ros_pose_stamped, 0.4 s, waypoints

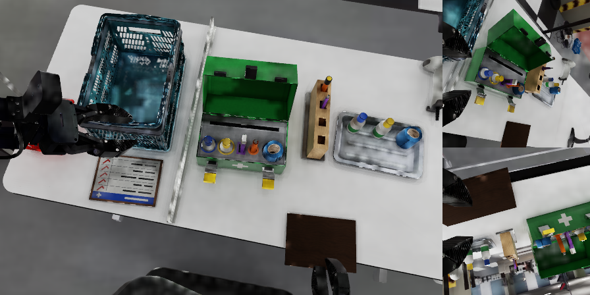R 197 -225 67, 93 13 -35, 37 -26 89, 41. L 381 223 261, 30 -70 -65, -92 -40 0, 45. Camera 149 3 913, 33 5 -94, 15 -99 0
right_pose: {position: {x: 0.1974, y: -0.2246, z: 0.0667}, orientation: {x: 0.628, y: 0.529, z: 0.484, w: 0.303}}
right_gripper: {position: 0.0406}
left_pose: {position: {x: 0.3809, y: 0.2226, z: 0.2613}, orientation: {x: 0.757, y: -0.499, z: 0.352, w: 0.231}}
left_gripper: {position: 0.0446}

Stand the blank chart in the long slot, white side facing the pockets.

right_pose: {position: {x: 0.1619, y: -0.2277, z: 0.0269}, orientation: {x: 0.496, y: 0.616, z: 0.503, w: 0.349}}
right_gripper: {position: 0.0397}
left_pose: {position: {x: 0.3810, y: 0.2226, z: 0.2614}, orientation: {x: 0.758, y: -0.499, z: 0.351, w: 0.230}}
left_gripper: {position: 0.0454}
